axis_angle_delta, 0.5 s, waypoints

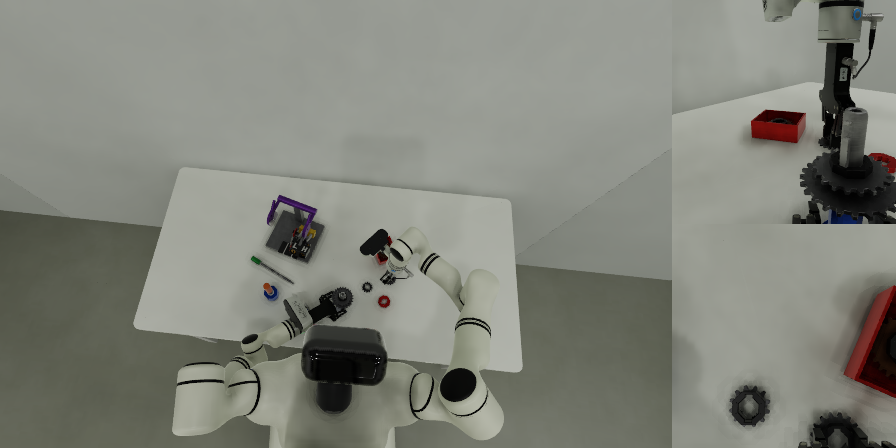R 352 -176 19, 1 0 -100, 70 -71 1, 27. L 269 -17 24, 53 -77 -35, -82 -57 0, 43. Camera 19 3 1282, 38 0 -92, 3 -100 1

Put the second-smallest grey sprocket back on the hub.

right position: -2.0 2.5 5.8; rotation: -0.02 0.06 1.00 7.6; gripper: 0.0
left position: 0.0 0.0 0.0
